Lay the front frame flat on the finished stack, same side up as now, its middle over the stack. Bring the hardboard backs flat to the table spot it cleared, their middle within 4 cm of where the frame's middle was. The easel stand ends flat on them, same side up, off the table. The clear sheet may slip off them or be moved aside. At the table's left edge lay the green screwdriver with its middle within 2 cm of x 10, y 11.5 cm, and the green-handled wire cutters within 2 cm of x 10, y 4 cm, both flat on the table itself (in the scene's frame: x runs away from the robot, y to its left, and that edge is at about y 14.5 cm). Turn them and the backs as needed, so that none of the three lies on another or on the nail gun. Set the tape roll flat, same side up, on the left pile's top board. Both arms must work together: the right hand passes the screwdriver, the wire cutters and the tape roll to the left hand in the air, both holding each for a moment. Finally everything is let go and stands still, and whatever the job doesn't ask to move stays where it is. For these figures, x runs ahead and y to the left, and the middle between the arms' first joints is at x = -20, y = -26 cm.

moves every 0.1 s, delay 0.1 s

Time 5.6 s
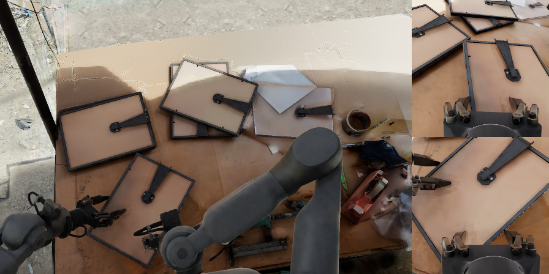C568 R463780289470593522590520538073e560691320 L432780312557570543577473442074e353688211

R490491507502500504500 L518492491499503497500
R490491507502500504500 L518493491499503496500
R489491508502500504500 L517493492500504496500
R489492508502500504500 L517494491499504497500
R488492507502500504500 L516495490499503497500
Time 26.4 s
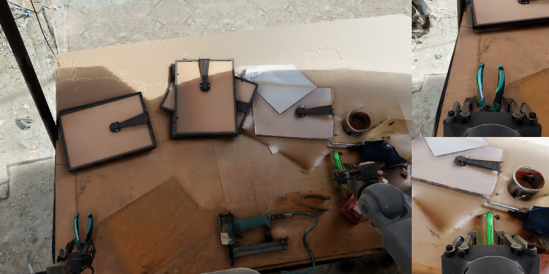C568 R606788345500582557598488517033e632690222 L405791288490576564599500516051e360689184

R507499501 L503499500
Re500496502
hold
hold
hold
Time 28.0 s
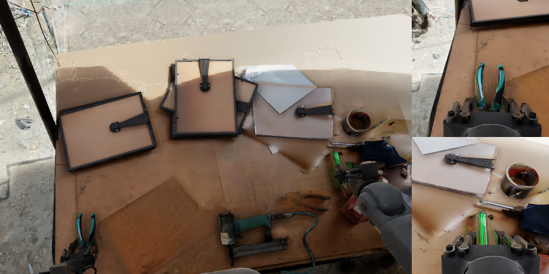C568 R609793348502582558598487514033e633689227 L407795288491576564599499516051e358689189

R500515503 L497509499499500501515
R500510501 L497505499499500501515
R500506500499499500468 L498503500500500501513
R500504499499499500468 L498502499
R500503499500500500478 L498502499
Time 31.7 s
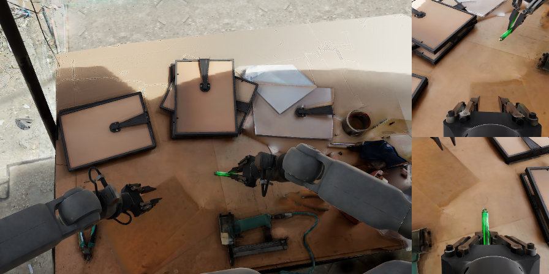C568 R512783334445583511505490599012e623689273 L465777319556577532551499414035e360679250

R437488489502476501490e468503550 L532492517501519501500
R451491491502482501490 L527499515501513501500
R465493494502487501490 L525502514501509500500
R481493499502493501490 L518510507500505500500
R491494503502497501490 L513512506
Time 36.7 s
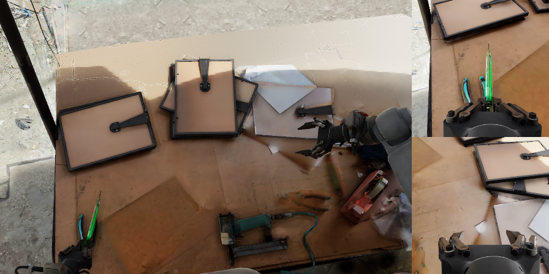C568 R572774361439577518520493598082e629688261 L410787286505576565600500492012e368690169

R570512515498517502506 L453510462500483500490e538485456
R571513514498517501500 L462510470499487501490
R570514513498518501500 L474508477499491500490
R569515513498518502500 L488504489500496500490
R569516512498519502500 L494502495e511506491
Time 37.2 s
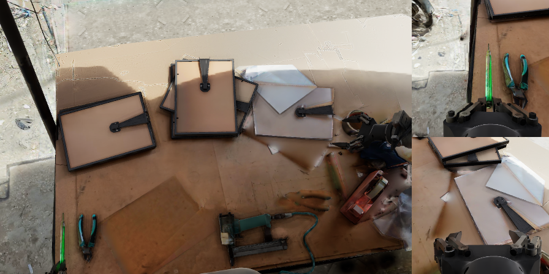C568 R606778370444575534549496587089e629689260 L392791271491576564599499514012e384685151

R564516510498518501500 Le509509492
R558516508498516501500
R541513506499511501500
R526511502498507500500
R510507500499503500500
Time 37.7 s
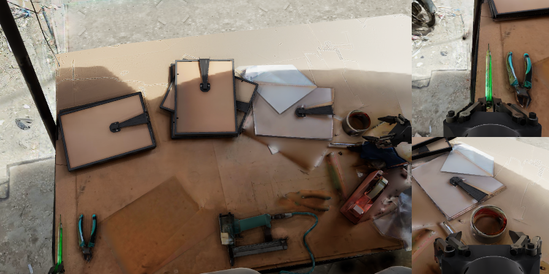C568 R633783376452574548570499571089e627691266 L391791271490576564599500515012e386687149

R502504500
R500503500
R500502500
hold
R498501499
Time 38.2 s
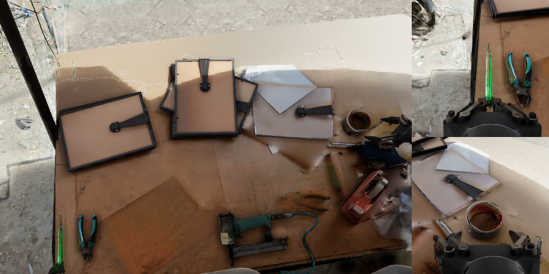C568 R635784376453574548571499570089e626692267 L391791270490576564599500515012e386687148

R499501499
hold
hold
hold
hold
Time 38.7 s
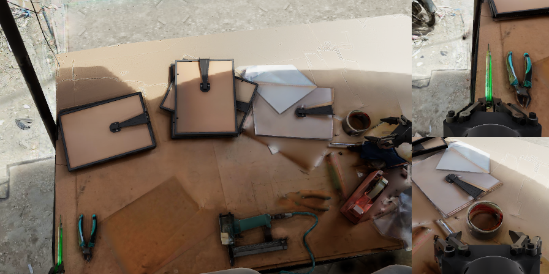C568 R634784376453574548571500570089e626692268 L391791270490576564599500515012e386687149

R498503502 L500503500
R496505504 L500507500
R492511509 L499512500
R489514512 L498515500
R485516514 L498514499
R484514516 L498512499
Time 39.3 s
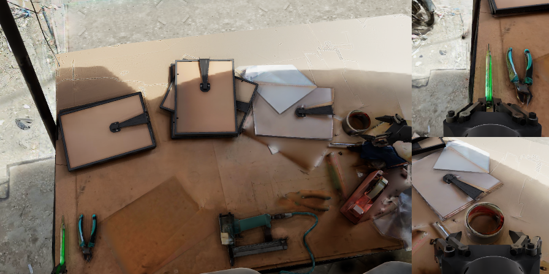C568 R631788380453574548572500570089e625693271 L392795271491576564599500515012e384689150

R485509515 L499507500499499500515
R486505513 L499504500500499500515
R491501510 L499501500500500500513
R493500508
R496499505500500500474
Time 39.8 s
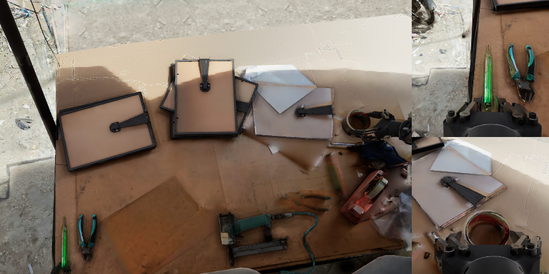C568 R626792385453574548571500570089e622695275 L392798271490576564599499516025e383690151

R498498503500500500474
R499498502500500500481
R499499502500500500483
R499499502500500500483
R499499501500500500483
R500499501
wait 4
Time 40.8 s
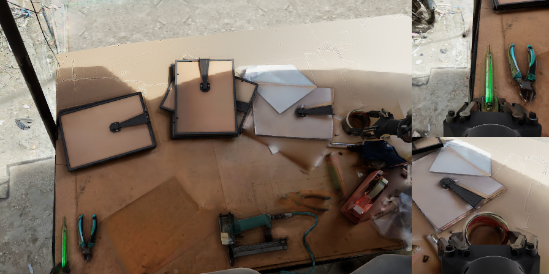C568 R625791386453575547571500570081e622695276 L391798270490577563599500516026e383690151

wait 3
R500496500 L501496499
R500492500 L501492498
R495485499501498500490 L507485501501503500508
R490480497501497500490 L511480504501505500508
R474479493501493500490 L522479517502511500513
R461480491501489500490 L532481528502516500509
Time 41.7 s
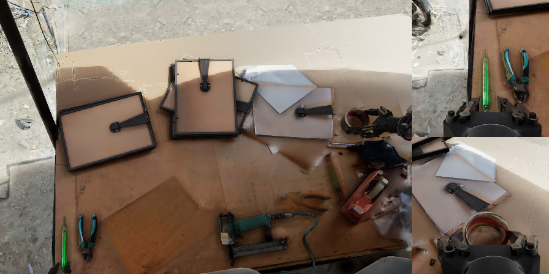C568 R621786385452575545568500573081e623693274 L394792271494577564599500510033e383687152

R446484489501485501490 L541485539503522500514
R439487487500483501490 L545486545504524499510
R436489485500483501490 L544488546504524499514
R436489486501484501490 L543489546504523500510
R436490485501485500490 L544489545504523500514
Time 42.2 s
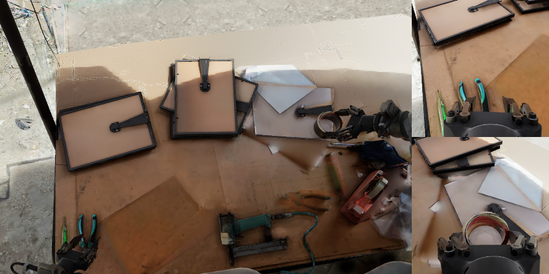C568 R593780378441575531547500588081e625690270 L415786291520574565596499471053e367690172

R436490485500485500490 L546490543504523499510
R435489486501485501490 L545490542504522498515
R434490486501485500490 L544490542504522498510
R433490485500486500490 L544490542504521498515
R433489486500486500490 L544490543504521498510
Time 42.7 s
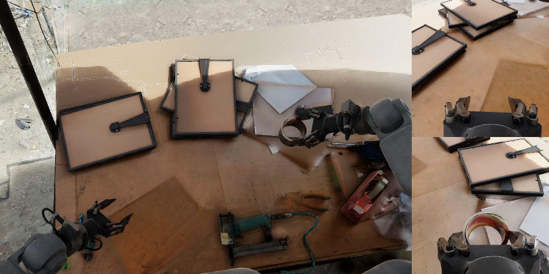C568 R562777369435575515523500597081e624688272 L440781312548568555576499435073e354687212

R434490486501487500490 L545490541504520497514
R433490486501488500490 L544490542504520496509
R433491485501488501490 L545491539504519496506
R433491485501488501490 L544491541504518496500
R434491485500489500490 L547491539503518495500
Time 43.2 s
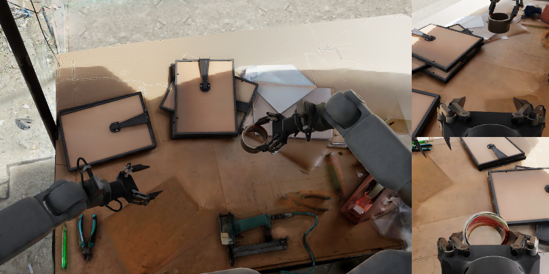C568 R531772361433574502502500600081e619687281 L464775332570561537547499412088e360682250

R433490485500489500490 L546491540503518494500
R437490486501491500490 L543492537503516494500e535514548
R442492486501492500490 L538493535502513495500e535516541
R459494489500494500490 L527495525501509496500
R472496493500496500490 L517496519502505497500
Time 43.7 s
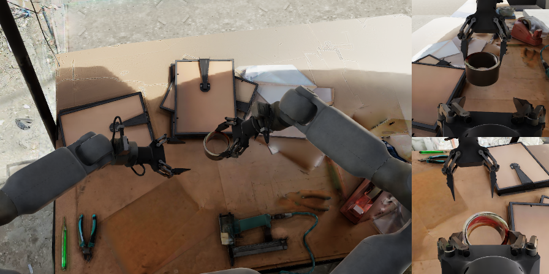C568 R502769354434575492488500599081e611686292 L487770348584551515518499402088e376686276

R487498498 L505500510
R495499499 L501500503
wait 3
L502501500
L504502500
L510505500
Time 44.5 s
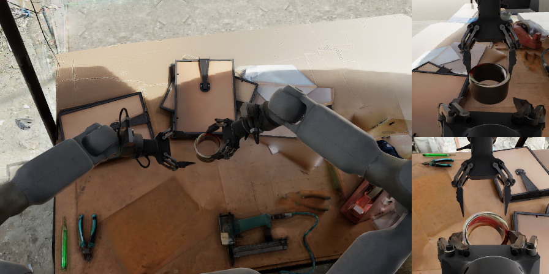C568 R497768352434575490485500599081e608686295 L491770351586550514516500401088e380688281

L514507501
L518507501
L519506502
L517503502
L514501502
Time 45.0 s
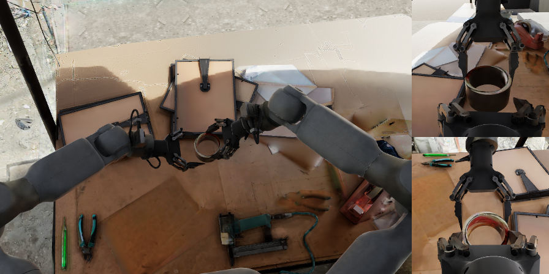C568 R497768352434575490485500599081e608686295 L498773352586550513515500401088e384690284

L508500502e508495506
L505500501e506494505
L500500501500500501474
L500500502500500501474
L500500500500501500481
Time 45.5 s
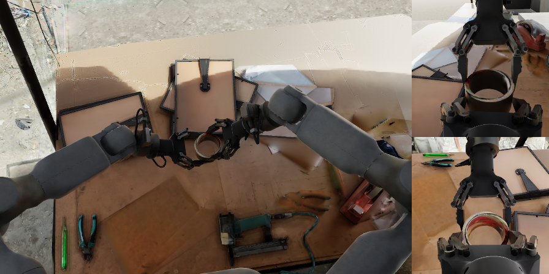C568 R497768352434575490485500599081e608686295 L501773353586550514516500401082e387689286

L501500499500501500482
L501500499500500500482
L501500498500500500482
hold
hold
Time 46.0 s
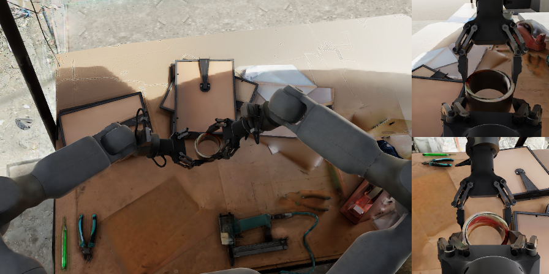C568 R498768352434575490486500599081e608686295 L501773353586550514516500401081e387689286

hold
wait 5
R499500500500500500514
R499500500500500500509
R500500501500500500508
R500500501
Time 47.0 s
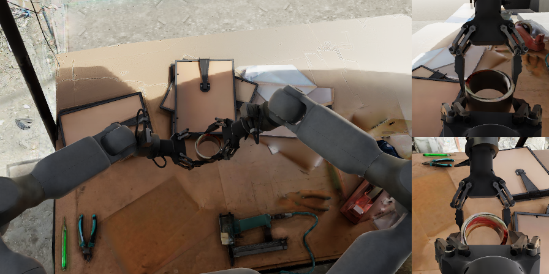C568 R497768352434575490485500599087e608686295 L502773352586550513515500401081e387689286

L499500502
L499500502
L499500502
R502498500 L499500502
R503496500 L499500502
R511491501 L497500502
R518487502 L496500502
R531488505500501500460 L483501505
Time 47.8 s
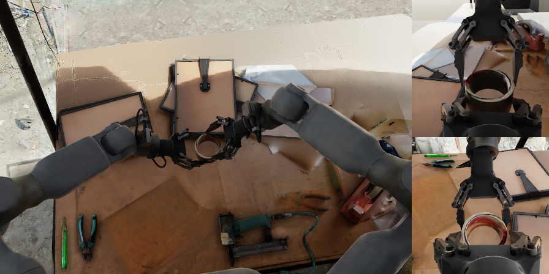C568 R499766352434574490485500599089e609686294 L501773352586550513515500401081e386689286

R540490507501501500460 L470502509
R552505510500505499460 L451504516
R557517511499507498460 L441504518500498501490
R561531511498512497460 L432506521500494501490
R561537512499516496470 L432505521501492500490
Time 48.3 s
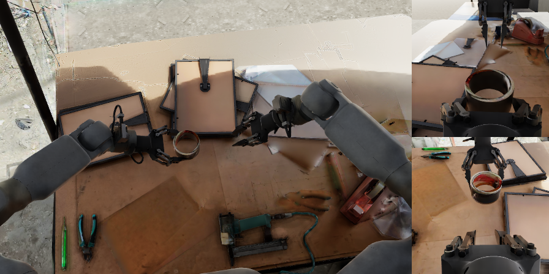C568 R520766358434575495491500600030e616685285 L481774356586550514516499401081e381689281

R562540511498521496485 L432505520500490500490
R561539510497525496500 L433506519500488500490
R555539508497525497500 L433506518500485500490
R548538505498523498500 L433506517500483500490
R533536502498516499500 L433506517500480500490
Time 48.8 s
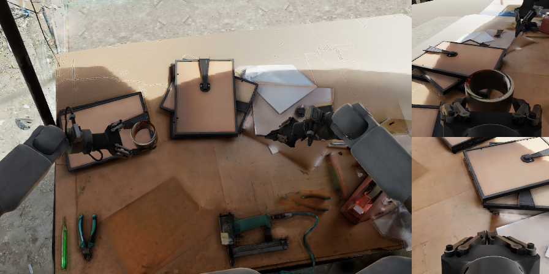C568 R545782366440579516526500597004e623688274 L451776364582550529533500406081e372689271

R521533500497510499500 L433506518500477500490
R510526503498505499500 L435506515499475500490
R503521504 L439506513499475500490
R498513506 L450509510500478499490
R498509508 L460512508500482499490
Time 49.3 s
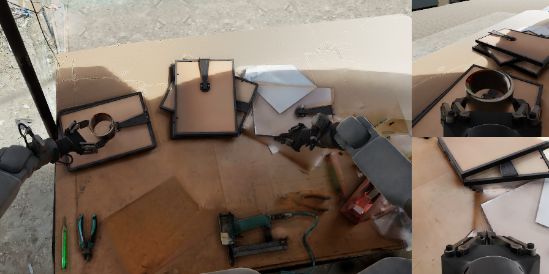C568 R555795370445580525543501590004e623691274 L414779374560550562572501430081e362690256

R493505514500503500500 L479517503499490499490
R490503517500505501500 L490516502500495500490
R485502520500506501500 L496512502500498500514
R485502523500507501500 L499507501500499500508e503497507
R483501523500507501500 L499503501500499500507e503494507
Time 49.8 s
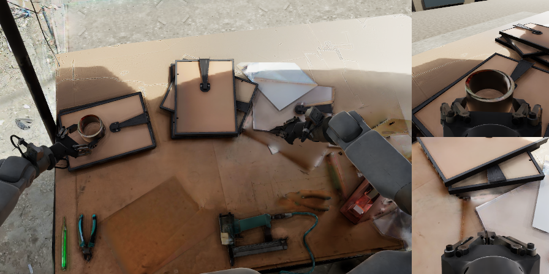C568 R551797379446579530550502587004e620693280 L405786375552550570581500441084e361692254

R484501524501508501500 L499502500
R485502525501508501500
R486503524500508501500 L500499500
R487502524500507501500 L497496496
R488501523501507501500 L494494492
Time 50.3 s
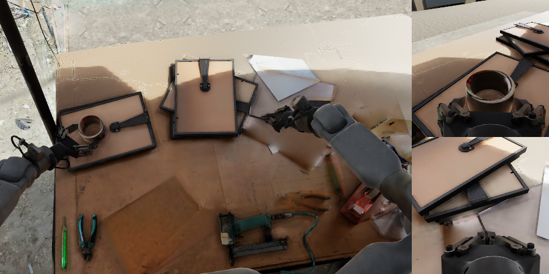C568 R544797392450577538562502578003e615695287 L405787375551550570581500441088e362691255

R492495517501505500500 L489487486
R495489510500504500500 L487480483e490485479
R506481508500504501519 L489474485e490484477
R514475506500505502519 L493472487
R534479513500510503532 L497479491
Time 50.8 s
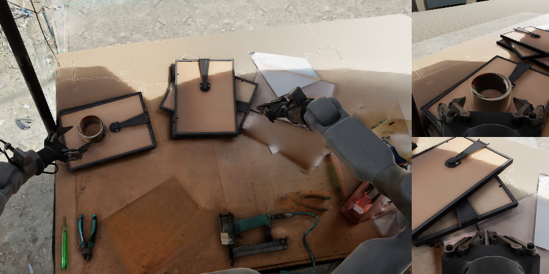C568 R543792399452576543569502572013e613695289 L399778369551550570581500441088e358686247

R546484520500514504523 L499486496
R559492526500518504533 L501495497
R564497529500520505523 L500498498
R566502529500521505517
R566503529500520505507
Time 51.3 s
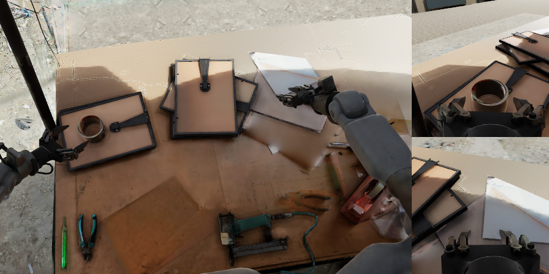C568 R567785412460572556586509550057e615695286 L399773367551550570581500441088e357684242

R558504526500518504500
R551505525500516504500
R534505518500511503500
R522505511500507502500
R508503505500503501500e497498505
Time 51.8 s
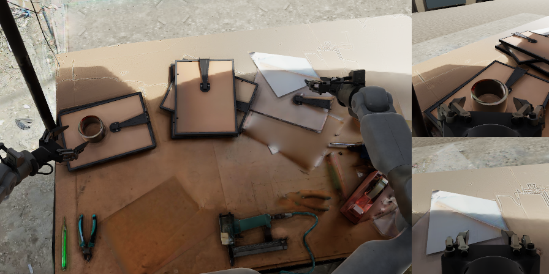C568 R591786424471570565595515526062e613698288 L399773367551550570581500441088e357684242

R502502501e498496503
hold
hold
R498501499
R498501499
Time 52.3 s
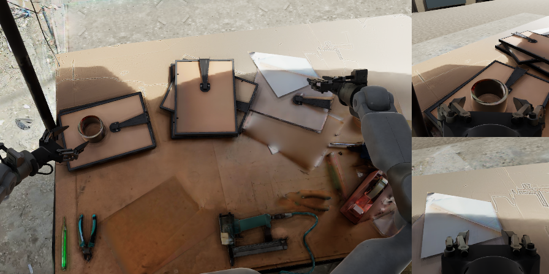C568 R593786425473570566596516523062e612698290 L399773367551550570581500441088e357684242

hold
hold
hold
R500504500 L504499499
R500508499 L509498498499500499500
R499515498 L520496496497499497492
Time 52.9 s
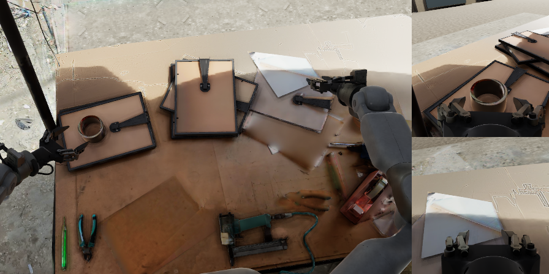C568 R593787425472569567596516523062e611698290 L400773366551550570581499441088e357684242

R499520497 L528494495495498497492
R498519500 L537492493495498496489
R497516502 L540490493495498496494
R494509511 L541492491494498496492
R492505517 L542491493494498496495
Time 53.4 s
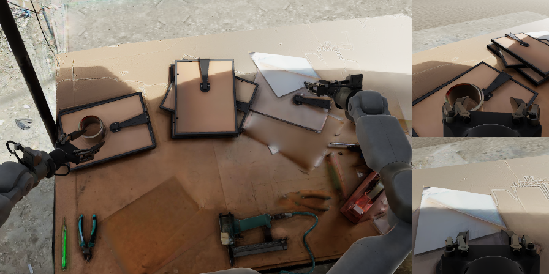C568 R592794426473569567596516523062e608701293 L414771363551554567583489446076e357682242

R490503520 L544493492494498496492
R490504520 L543493492495498496494
R494506514 L543495491495498496492
R498508507 L542495491494498496494
R504508496 L542497490494498496492
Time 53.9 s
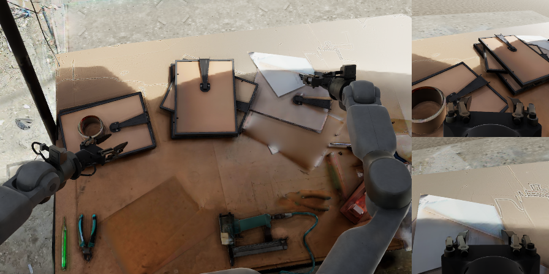C568 R589794435472569567596516523062e600704300 L434768360551557564585478452065e358681246

R507509488 L542498490494498496494
R509509479498497499500 L543500489493498496492
R512510473497495499500 L542500490494498497495e507507517
R513510467496493499500 L542501490494498497492e508508518
R512510463495491498500 L542502489493497496494
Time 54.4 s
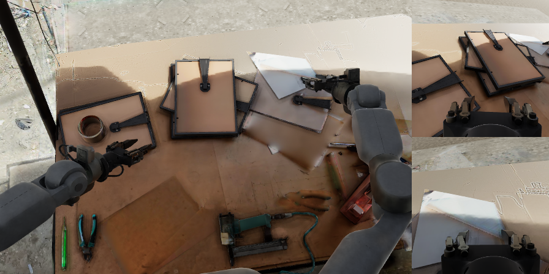C568 R590794430468568566594516529062e603703297 L453768357551561561586468460055e361681254

R511511461495490497500 L542502490494497496492
R510511460495489497500 L541502490494497497495
R509511460494489498500 L541504490493498497492
R510511460494489498500 L542503490494498497494
R508509462495489497500 L540505491494497497495
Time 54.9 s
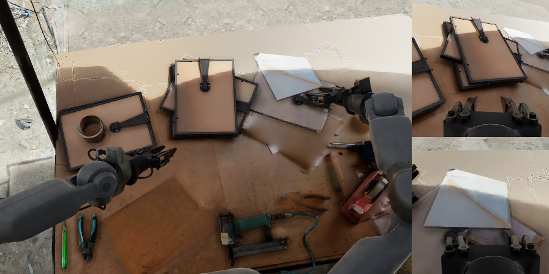C568 R592794416459572556588516544062e610700291 L471769353551564557586459469045e367683264

R507509461495489497500 L541505490494497497500
R506509461495489497500 L540506490494496497500
R506509461496490497500 L540507490494497497500
R505509460496490497500 L540508490494497497500
R505509459495489498500 L539508492494496498500
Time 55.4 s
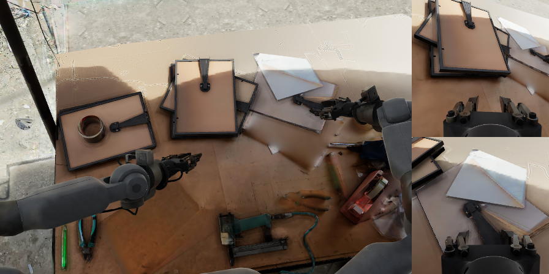C568 R594795399451576544578515561062e615696286 L493772348551568553585451480041e378688278

R505509460495489497500 L539509492494496498500
R505509461495489497500 L539509493494496497500
R504509462495490497500 L534510494494496498500
R504509464496491497500 L531509494495496498500e528503518
R503509471496493498500 L523506497496497498500e522498514
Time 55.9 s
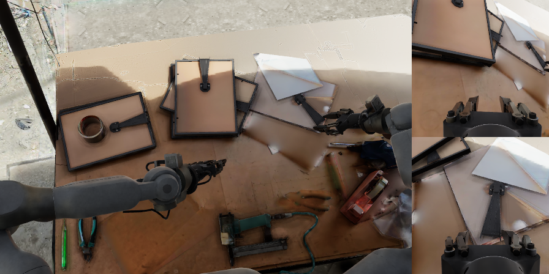C568 R594795386447579532566515573063e619693281 L510776345550571549584447490041e390693288

R503509477496496498500 L514505498
R503509485497498498500 L505502503
R502507490 L502501501
R501501498 L499502501
R501501498
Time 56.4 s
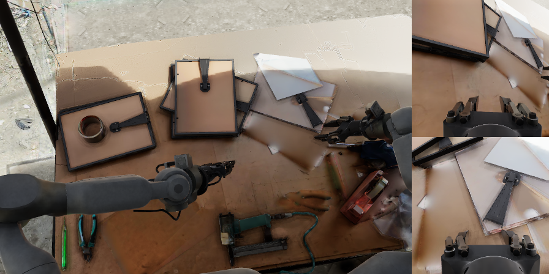C568 R595797378447581526561516577063e620692279 L517777344551571548583445494041e396692292

R502501498
R502501498
R502500498
hold
hold
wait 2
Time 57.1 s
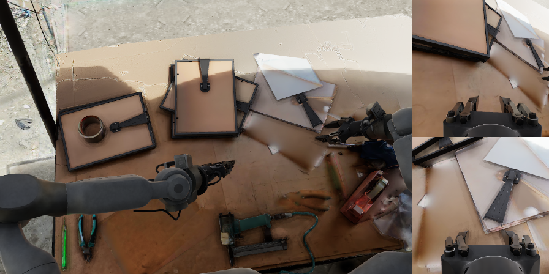C568 R596797377447581526562516577063e621692278 L517777344551572548583445494041e396693292

R501498499
R503495498
R508488500500502500500
R512483503500504501500
R511479516500510502500
R510478528500515503500
R504482544501521504500
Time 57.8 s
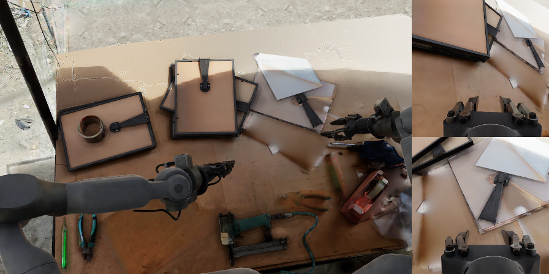C568 R600791380448581529569518570063e622691277 L517778344550572548583445494041e396693292

R500489554501526504500
R492497558501526505500
R490501560501527505500
R489504560501528504500
R487504560502527505500
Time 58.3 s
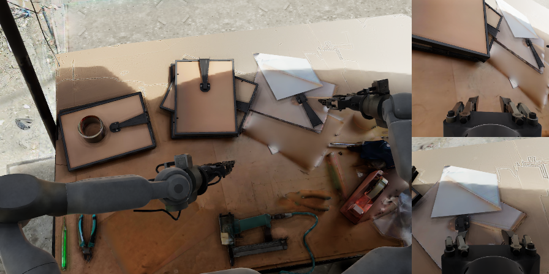C568 R600787408463576553592524530063e617693284 L517778344550572548583445494041e396693292

R487506556502525505500
R489509552502523504500
R489513539502516503500
R490517528501510502500
R496519514500505501500e480508518
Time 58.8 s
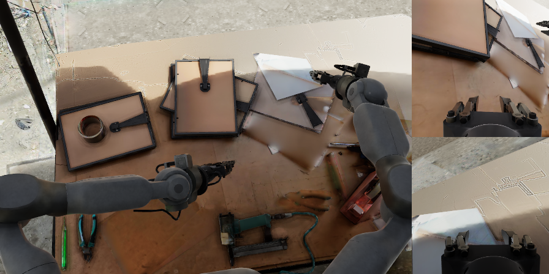C568 R597790432482572567595530493063e606701296 L517778344550572548583445494041e396693292

R497517507e485505512
R500513502
R500508502
R498506501
R499505500
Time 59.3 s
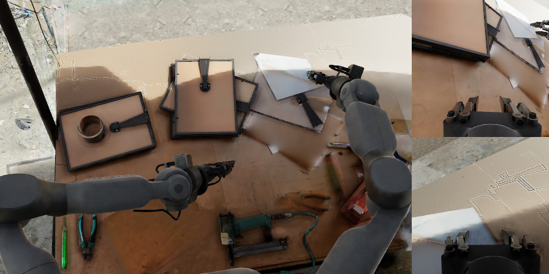C568 R596796435483572568595531491063e600704300 L517778344550572548583445494041e396693292

R498504499
R498504499
R498504499
R498504499
R498504498
R498504498
R499504498
R499504498
R499504498
R499503498
R498502497
R498501494
R499500491499499499500
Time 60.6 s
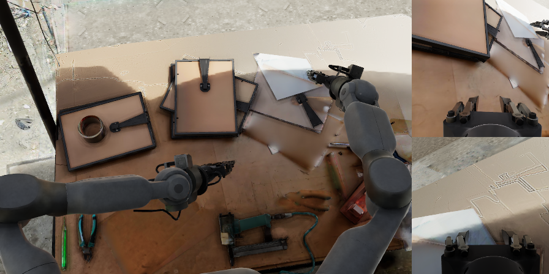C568 R596796436484571568595531491063e600704300 L517778344550572548583445494041e396693292

R501500486499496499500
R503500483499494499500
R506500480498491499500
R506501477498489499500
R508502474498488499500
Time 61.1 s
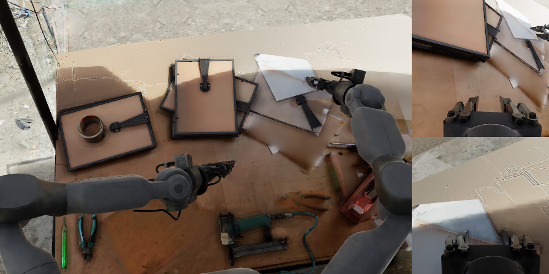C568 R595795428476572565595530502063e605701296 L517778344550572548583445494041e396693292

R508502471497487498500
R507503469497487498500e510487492
R505501469498487498500
R505501468498487497500
R504501469498487498500
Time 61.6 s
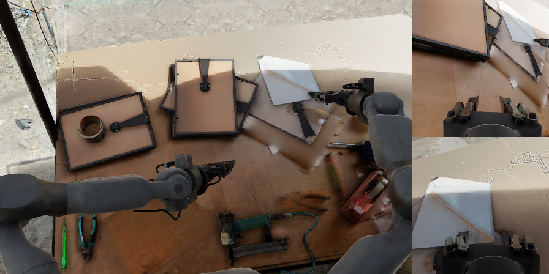C568 R596796414463575555593528524063e610697292 L517778344550572548583445494041e396693292

R503501469498487498500
R503501469498487498500
R501500469498487498500
R501501470499488498500
R500500470499488498500
